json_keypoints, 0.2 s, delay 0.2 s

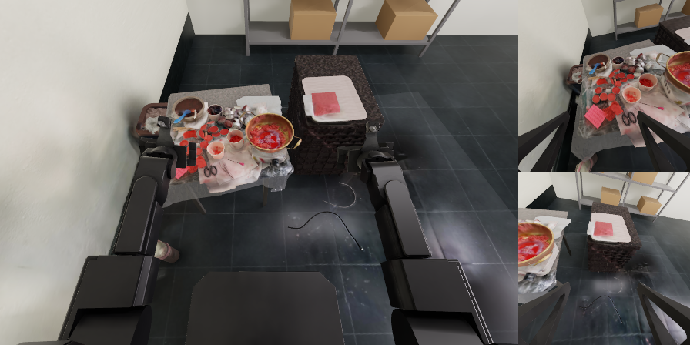R 603 -280 210, 83 -9 -54, -1 -99 15, 99. L 612 277 222, 84 10 -53, 0 -98 -18, 99. Base. Camera 219 24 730, 50 0 -87, 0 -100 0
{"right": {"points": [502.6, -269.7, 275.6, 603.0, -221.2, 201.3, 602.3, -339.0, 219.1]}, "left": {"points": [510.6, 265.3, 286.0, 611.9, 218.3, 211.8, 611.6, 335.8, 233.0]}, "base": [0.0, 0.0, 0.000]}

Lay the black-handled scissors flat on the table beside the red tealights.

{"right": {"points": [502.6, -269.7, 275.6, 603.1, -221.2, 201.5, 602.5, -339.0, 219.2]}, "base": [19.6, -5.9, -0.008]}
